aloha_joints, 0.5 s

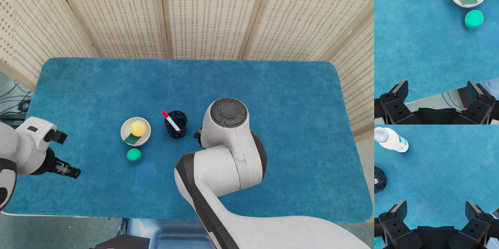R joints 7 -5 20 -142 2 137 18, 417 -45 177, -1 0 -100, -62 -78 1, 85. L joints -9 -43 34 -160 26 120 -29, 300 384 237, 0 0 -100, -21 -98 0, 85. Camera 244 6 876, 35 6 -93, 14 -99 -1
[-0.152, -0.746, 0.588, -2.793, 0.448, 2.091, -0.514, 1.00, 0.119, -0.082, 0.342, -2.474, 0.042, 2.390, 0.311, 1.00]

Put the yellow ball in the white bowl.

[-0.152, -0.746, 0.588, -2.793, 0.448, 2.091, -0.514, 1.00, 0.113, -0.084, 0.352, -2.477, 0.045, 2.392, 0.309, 0.99]
